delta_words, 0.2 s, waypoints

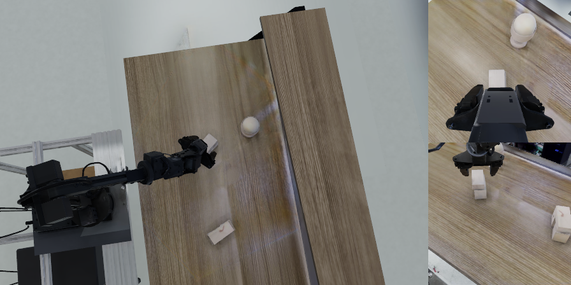R -24 966 162, 35 86 37, 75 -1 -66, 50. Camera 1045, 0 98 18, 100 0 0

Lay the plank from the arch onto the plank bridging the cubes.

R left 2 away 3 ccw 1 open 1
